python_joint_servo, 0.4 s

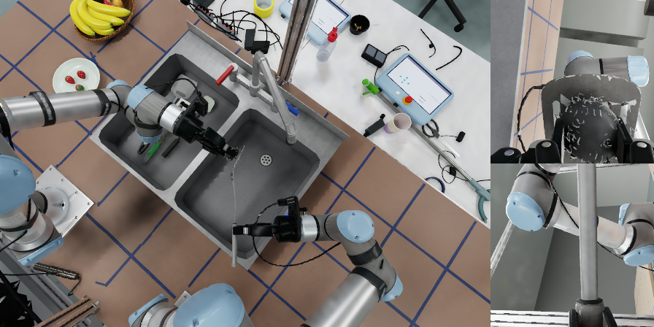R joints 69 -53 78 -13 -61 -95, 427 -249 293, -63 75 19, -14 13 -98, 20. L joints -98 -125 -101 17 18 -70, 581 -99 289, 15 -98 -15, 15 -13 98, 39. Camera 492 -229 976, 13 12 -98, 64 -77 -1
right.servo_j([1.210, -0.924, 1.368, -0.230, -1.073, -1.651])
right.gripper.move(0.020)
left.servo_j([-1.708, -2.187, -1.764, 0.292, 0.312, -1.216])
left.gripper.move(0.039)

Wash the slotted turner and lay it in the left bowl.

right.gripper.move(0.000)
left.servo_j([-1.737, -2.144, -1.837, 0.352, 0.331, -1.248])
left.gripper.move(0.000)
